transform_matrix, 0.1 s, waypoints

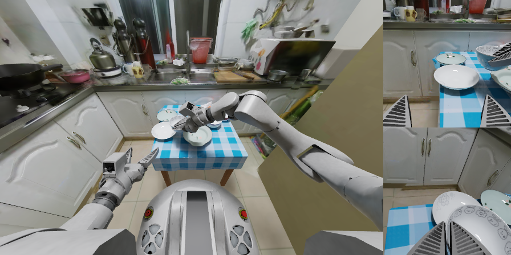R 482 121 128, 33 71 -62, 94 -23 24, 7. L 347 250 111, 94 -2 -33, -1 -100 2, 119. Base. Head 0 42. Camera 41 25 535, 74 0 -67, 1 -100 0
right matrix: -0.030 0.943 0.330 0.482 0.669 -0.226 0.708 0.121 0.743 0.242 -0.624 0.128; gripper: 0.007
left matrix: 0.334 -0.009 0.943 0.347 0.020 -1.000 -0.016 0.250 0.942 0.024 -0.334 0.111; gripper: 0.119
base: 0.000 0.000 0.000
head: 0.000 0.739

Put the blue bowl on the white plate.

right matrix: -0.033 0.940 0.340 0.484 0.672 -0.231 0.704 0.129 0.740 0.251 -0.624 0.130; gripper: 0.000
left matrix: 0.334 -0.008 0.943 0.347 0.020 -1.000 -0.016 0.251 0.943 0.024 -0.333 0.111
